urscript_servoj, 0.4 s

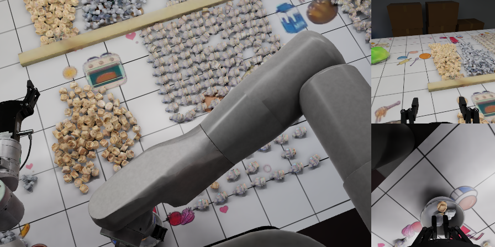R joints 78 2 -113 -103 9 51 56, 220 51 44, 0 0 -100, 65 76 0, 11. L joints 0 12 2 -102 -11 28 -5, 563 210 155, 95 -18 -27, -18 -98 1, 70. Camera 110 7 877, 34 -13 -93, -36 -93 0
servoj([1.3671, 0.0370, -1.9656, -1.7893, 0.1486, 0.8914, 0.9817]) # right
rq_move(215) # right
servoj([-0.0075, 0.2035, 0.0405, -1.7836, -0.1942, 0.4862, -0.0939]) # left
rq_move(0) # left

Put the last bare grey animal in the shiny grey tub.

servoj([1.3644, 0.0364, -1.9675, -1.7872, 0.1472, 0.8896, 0.9801]) # right
rq_move(255) # right
